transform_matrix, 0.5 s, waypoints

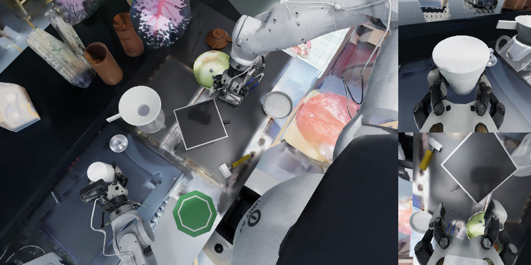R 351 -276 153, -5 51 -86, 98 20 6, 95. L 537 155 131, 91 -37 -20, -38 -93 0, 62. Camera 246 16 885, 14 -20 -97, -81 -58 0
right matrix: -0.202 0.978 -0.052 0.351 0.839 0.200 0.505 -0.276 0.505 0.059 -0.861 0.153; gripper: 0.095
left matrix: 0.181 -0.378 0.908 0.537 -0.076 -0.926 -0.370 0.155 0.981 -0.002 -0.197 0.131; gripper: 0.062

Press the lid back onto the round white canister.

right matrix: -0.262 0.954 -0.143 0.372 0.732 0.293 0.615 -0.137 0.629 0.056 -0.775 0.203
left matrix: 0.146 -0.624 0.768 0.468 -0.121 -0.782 -0.612 0.108 0.982 -0.003 -0.190 0.150; gripper: 0.021
